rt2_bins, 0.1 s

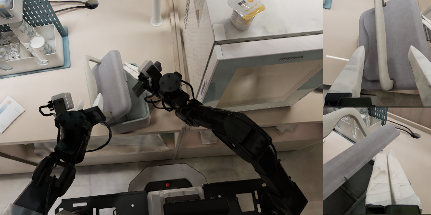R 452 120 236, 69 71 -12, 72 -69 1, 0. L 334 227 274, 86 -12 -50, 8 -93 35, 58. Camera 41 51 1018, 32 -3 -95, -10 -99 0

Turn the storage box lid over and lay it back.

0 128 128 128 128 128 128 255 124 125 129 141 126 126 105
